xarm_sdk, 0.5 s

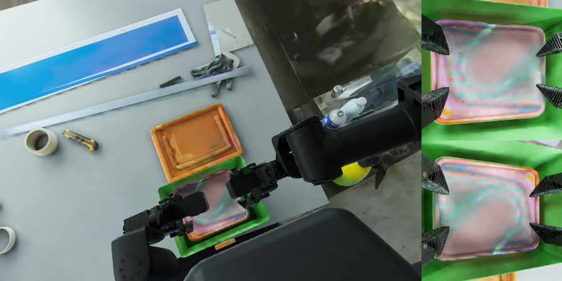R 218 -70 134, -2 41 -91, 100 5 0, 50. L 210 93 134, 2 -29 -96, -100 -4 -1, 51. Camera 167 31 986, 26 -9 -96, -33 -94 0
right.set_servo_cartesian([218.2, -69.9, 133.8, 179.7, -24.4, 92.7])
right.set_gripper_position(448)
left.set_servo_cartesian([210.0, 93.1, 133.7, -179.7, -16.9, -87.9])
left.set_gripper_position(455)

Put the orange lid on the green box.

right.set_servo_cartesian([215.3, -70.3, 158.0, 179.9, -24.3, 92.7])
right.set_gripper_position(450)
left.set_servo_cartesian([208.8, 92.2, 158.8, -179.9, -16.7, -87.8])
left.set_gripper_position(452)
